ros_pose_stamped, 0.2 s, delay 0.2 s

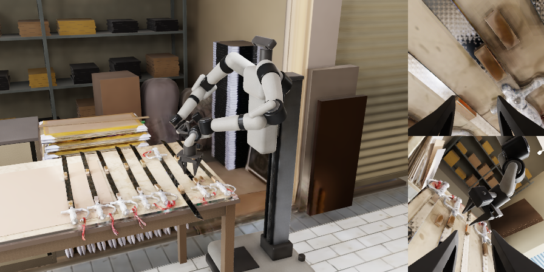R 345 -56 151, 1 100 0, 65 -1 76, 34. L 422 160 60, 0 -1 -100, -76 64 0, 43. Camera 934 1689 819, -33 -88 -34, -94 35 0
right_pose: {position: {x: 0.3447, y: -0.0565, z: 0.1515}, orientation: {x: -0.247, y: -0.661, z: -0.666, w: 0.241}}
right_gripper: {position: 0.0344}
left_pose: {position: {x: 0.4222, y: 0.1601, z: 0.0604}, orientation: {x: 0.422, y: -0.907, z: 0.004, w: 0.003}}
left_gripper: {position: 0.0430}

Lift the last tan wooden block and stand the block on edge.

right_pose: {position: {x: 0.3447, y: -0.0564, z: 0.1515}, orientation: {x: -0.247, y: -0.661, z: -0.666, w: 0.241}}
right_gripper: {position: 0.0357}
left_pose: {position: {x: 0.3996, y: 0.1489, z: 0.0641}, orientation: {x: 0.270, y: -0.963, z: 0.003, w: -0.001}}
left_gripper: {position: 0.0523}
